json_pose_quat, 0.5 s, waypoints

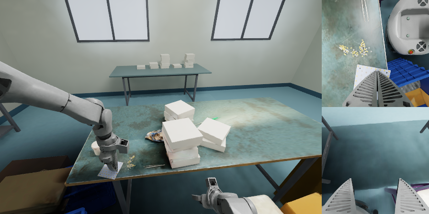R 438 -224 -193, 50 1 -87, 1 -100 0, 119. L 471 269 23, 0 0 -100, -100 4 0, 0. Base. Camera 44 27 655, 86 0 -50, 0 -100 0
{"right": {"position": [0.438, -0.224, -0.193], "rotation": [0.003, -0.966, -0.003, -0.258], "gripper": 0.119}, "left": {"position": [0.471, 0.269, 0.023], "rotation": [0.001, 0.693, -0.721, -0.002], "gripper": 0.000}, "base": [0.000, 0.000, 0.000]}

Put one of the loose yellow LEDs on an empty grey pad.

{"left": {"position": [0.469, 0.272, 0.022], "rotation": [-0.002, 0.672, -0.741, -0.001]}}
